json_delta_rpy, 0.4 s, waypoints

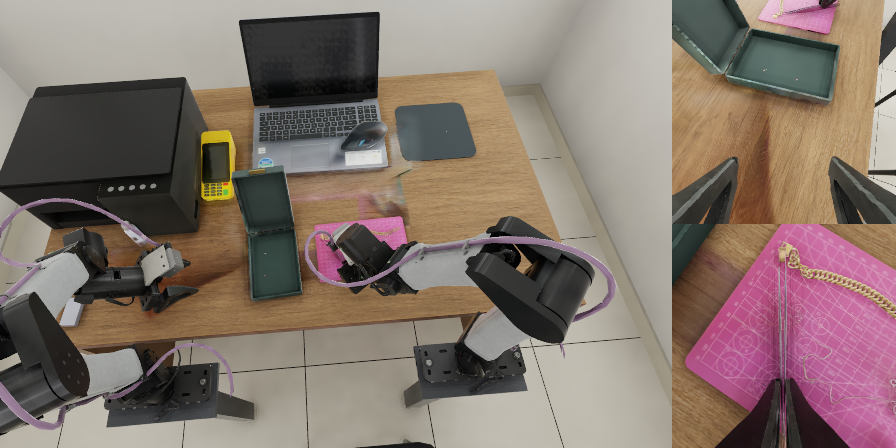R 227 -88 23, 43 30 -85, 58 -81 0, 4. L 199 254 99, 25 -73 -64, -94 -33 1, 60. Camera -112 -42 858, 47 -2 -88, -8 -100 -2

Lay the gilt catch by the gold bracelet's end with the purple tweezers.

{"right": {"rotation": {"roll": 0.0, "pitch": 0.4, "yaw": -0.1}, "grip": 0.23}, "left": {"position": {"x": 0.5, "y": -0.2, "z": 1.0}, "rotation": {"roll": 0.3, "pitch": 0.6, "yaw": -0.1}}}
